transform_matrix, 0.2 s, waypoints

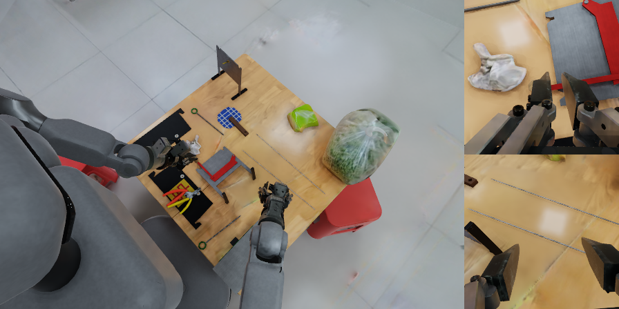R 484 -78 117, 64 37 -67, 54 -84 5, 64. L 343 220 86, 62 -11 -77, -17 -99 0, 14. Camera 171 -177 1111, 26 28 -93, 73 -68 0
right matrix: 0.547 0.543 0.637 0.484 0.397 -0.838 0.373 -0.078 0.737 0.049 -0.674 0.117; gripper: 0.064
left matrix: 0.763 -0.171 0.623 0.343 -0.134 -0.985 -0.107 0.220 0.632 -0.002 -0.775 0.086; gripper: 0.014

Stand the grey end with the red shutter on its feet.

right matrix: 0.491 0.674 0.552 0.462 0.507 -0.736 0.448 -0.027 0.708 0.060 -0.703 0.118; gripper: 0.050
left matrix: 0.707 -0.153 0.690 0.390 -0.119 -0.988 -0.096 0.255 0.697 -0.014 -0.717 0.099; gripper: 0.022
